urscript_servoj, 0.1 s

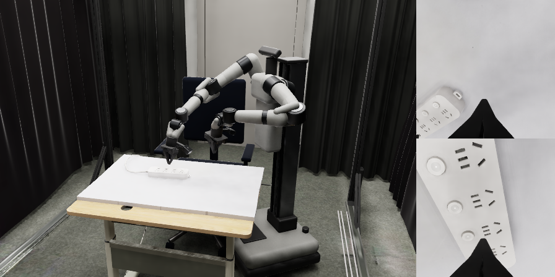R joints -60 -3 -65 -47 -34 -3 -66, 564 59 76, 16 2 -99, 67 73 12, 0. L joints -23 72 -27 -133 -26 -32 -77, 358 155 144, 3 -17 -99, -31 93 -17, 0. Camera 934 1713 816, -31 -89 -34, -94 33 0
servoj([-1.0495, -0.0538, -1.1267, -0.8219, -0.5962, -0.0535, -1.1460]) # right
rq_move(255) # right
servoj([-0.4093, 1.2635, -0.4709, -2.3250, -0.4460, -0.5652, -1.3475]) # left
rq_move(255) # left

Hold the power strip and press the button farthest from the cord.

servoj([-1.0426, -0.0287, -1.1114, -0.8468, -0.5527, -0.0030, -1.1267]) # right
servoj([-0.4212, 1.2305, -0.5033, -2.2918, -0.4664, -0.5117, -1.3059]) # left
